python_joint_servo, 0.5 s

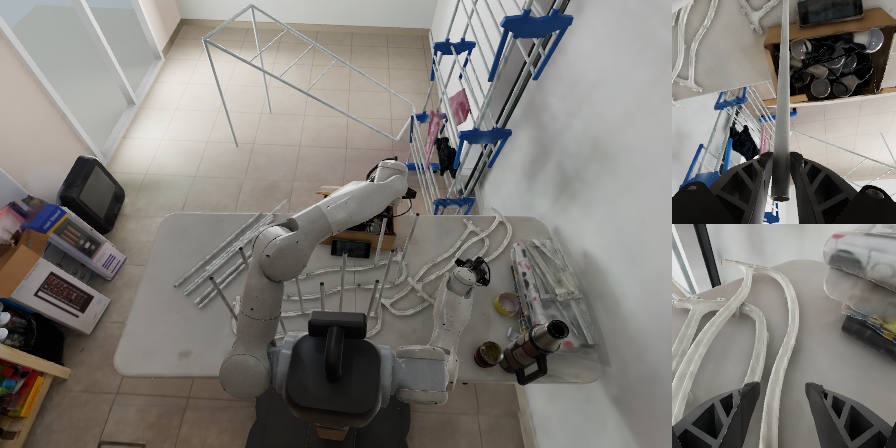R joints -76 -69 104 -72 31 30 -27, 518 -553 75, 62 -56 -55, -67 -74 0, 36. L joints 132 101 -148 -56 -12 -39 -55, 533 -147 505, 57 -13 -81, 22 97 0, 12. Camera -193 -2 1379, 56 2 -83, 6 -100 1
right.servo_j([-1.334, -1.201, 1.815, -1.261, 0.533, 0.531, -0.476])
right.gripper.move(0.036)
left.servo_j([2.295, 1.758, -2.581, -0.982, -0.203, -0.688, -0.962])
left.gripper.move(0.012)

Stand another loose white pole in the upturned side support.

left.servo_j([2.314, 1.748, -2.595, -1.007, -0.179, -0.662, -0.962])
left.gripper.move(0.000)
